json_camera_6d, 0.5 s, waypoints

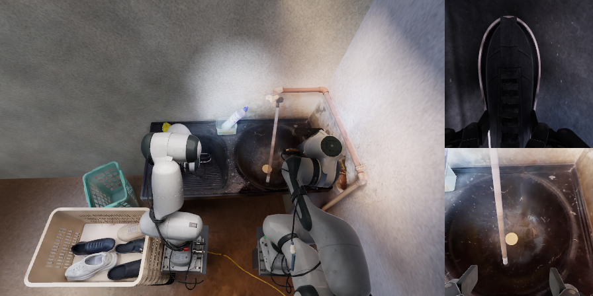R 355 23 1036, 2 8 100, 100 2 -2, 89. L -184 64 1473, -1 23 97, -1 -97 23, 52. Camera 1157, 0 -52 -85
{"right": {"position": [0.355, 0.023, 1.036], "rotation": [0.025, -0.997, 0.075, 1.000, 0.024, -0.021], "gripper": 0.089}, "left": {"position": [-0.184, 0.064, 1.473], "rotation": [-1.000, 0.008, -0.009, -0.010, -0.972, 0.234], "gripper": 0.052}}

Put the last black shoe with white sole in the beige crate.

{"right": {"position": [0.355, 0.023, 1.036], "rotation": [0.025, -0.997, 0.075, 1.000, 0.024, -0.021], "gripper": 0.089}, "left": {"position": [-0.252, -0.009, 1.288], "rotation": [-1.000, 0.009, -0.007, -0.011, -0.945, 0.326], "gripper": 0.013}}
